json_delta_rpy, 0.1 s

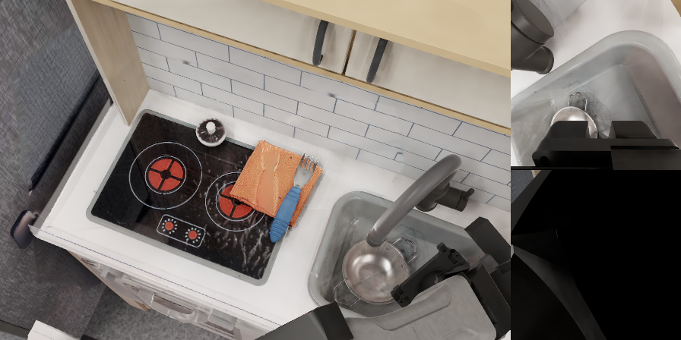R 371 -291 25, 42 15 -89, -40 -86 -33, 4. Camera 157 -156 824, 37 14 -92, 36 -93 0

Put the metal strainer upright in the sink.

{"arm": {"position": {"x": 0.9, "y": 0.0, "z": 1.2}, "rotation": {"roll": 0.1, "pitch": -0.5, "yaw": -0.1}, "grip": 0.35}}
